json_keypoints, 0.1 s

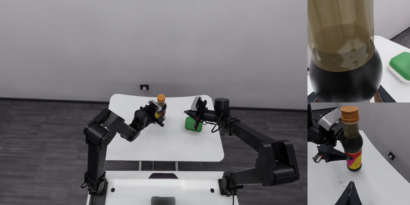R 338 -127 209, 40 81 -42, 90 -44 0, 0. L 390 8 139, 71 -65 -29, -67 -74 1, 61. Camera -88 48 955, 55 0 -84, 0 -100 1
{"right": {"points": [289.4, -225.0, 259.3, 328.7, -122.9, 209.1, 346.7, -131.7, 209.2]}, "left": {"points": [305.3, 85.5, 173.1, 362.7, -22.2, 138.8, 417.5, 37.9, 138.3]}}

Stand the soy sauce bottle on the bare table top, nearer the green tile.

{"right": {"points": [279.2, -206.9, 263.6, 331.3, -103.5, 230.7, 348.3, -114.0, 230.7]}, "left": {"points": [301.7, 59.4, 158.9, 357.3, -45.5, 122.5, 403.6, -1.3, 122.0]}}
